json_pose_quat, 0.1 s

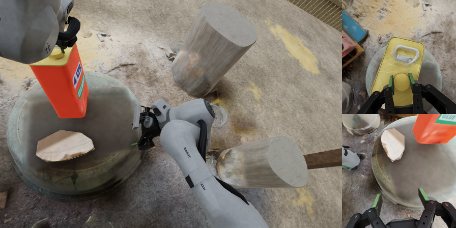R 505 99 386, -15 57 -81, 97 26 0, 88. L 660 425 552, 29 26 -92, 66 -75 -1, 40. Camera 292 112 1028, 48 -21 -85, 16 -93 32
{"right": {"position": [0.505, 0.099, 0.386], "rotation": [0.247, -0.580, -0.753, -0.189], "gripper": 0.088}, "left": {"position": [0.660, 0.425, 0.552], "rotation": [0.073, -0.918, -0.343, -0.184], "gripper": 0.040}}

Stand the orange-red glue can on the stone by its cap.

{"right": {"position": [0.505, 0.099, 0.385], "rotation": [0.248, -0.580, -0.753, -0.189]}, "left": {"position": [0.658, 0.425, 0.568], "rotation": [0.073, -0.916, -0.343, -0.195], "gripper": 0.025}}
